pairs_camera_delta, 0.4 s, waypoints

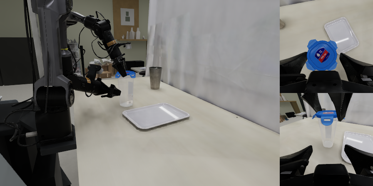R -136 -12 783, 56 15 81, 79 19 -59, 98. L -75 -103 833, 43 86 28, 4 29 -96, 99. Camera 323, 0 -96 -29

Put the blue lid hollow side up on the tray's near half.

R: position x=+0 y=+0 z=+0 rotation rx=+0.0 ry=+0.8 rz=-0.1 grip=+1 | L: position x=+5 y=+2 z=+5 rotation rx=+0.4 ry=+0.1 rz=-0.4 grip=-5
